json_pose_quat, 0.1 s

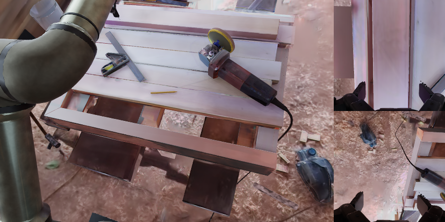R 387 -310 413, 46 2 -89, -4 100 0, 87. L 791 458 163, 0 -2 -100, -100 -1 0, 88. Camera 152 -27 768, 38 26 -89, 29 -94 -16
{"right": {"position": [0.387, -0.310, 0.413], "rotation": [0.238, -0.018, 0.971, 0.004], "gripper": 0.087}, "left": {"position": [0.791, 0.458, 0.163], "rotation": [0.005, 0.711, -0.703, 0.007], "gripper": 0.088}}

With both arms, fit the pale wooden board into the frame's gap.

{"right": {"position": [0.427, -0.314, 0.425], "rotation": [0.214, -0.094, 0.972, 0.006]}}
